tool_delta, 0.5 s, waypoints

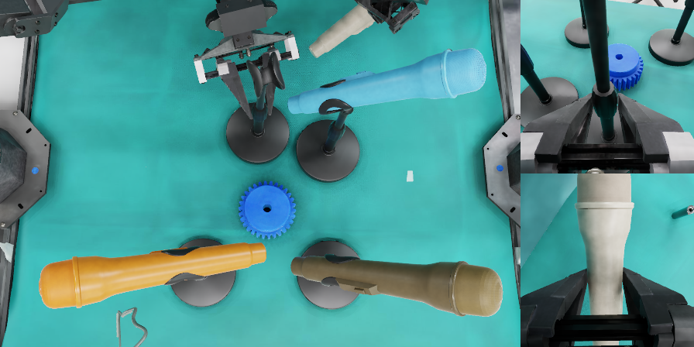R 188 672 420, 35 91 22, 58 -2 -82, 32. L -6 670 236, 24 41 -88, -97 0 -26, 23. Camera 798, -1 98 20, 100 1 0

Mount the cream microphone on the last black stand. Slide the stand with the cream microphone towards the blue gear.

R528503351541510438468 L500500500500500500477
